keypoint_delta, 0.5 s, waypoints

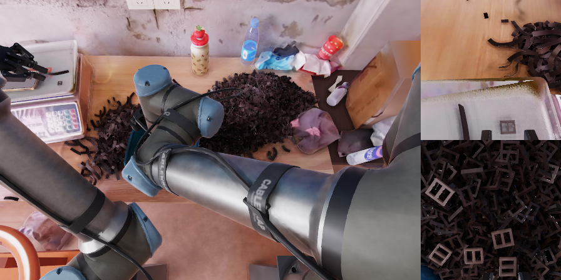R -107 684 256, 2 98 -21, 65 15 75, 21. L -530 598 525, 71 71 5, 8 -1 -100, 27. Camera 750, 1 90 44, 100 -1 0

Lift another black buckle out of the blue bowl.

R500507501497500497503501503 L501499499500502507500501498
